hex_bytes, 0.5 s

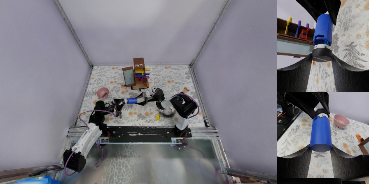R -36 819 401, -99 -2 -12, -11 -25 96, 46. L -141 800 379, 89 18 42, 7 86 -51, 46. Camera 957, -2 86 51, 100 2 0

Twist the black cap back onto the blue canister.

8047F67FA800800800FFF8078018047F6800801FDD
